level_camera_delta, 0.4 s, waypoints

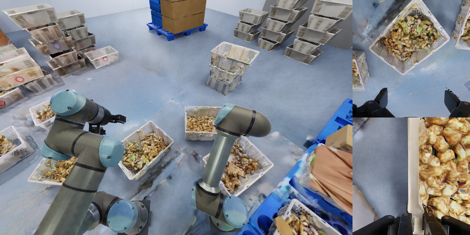R 393 1078 676, 0 100 0, 4 0 100, 15. L -318 535 407, -3 89 45, -100 -2 -3, 88. Camera 1238, -1 78 63, 100 1 0

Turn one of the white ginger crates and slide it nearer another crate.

R509500505500498500485
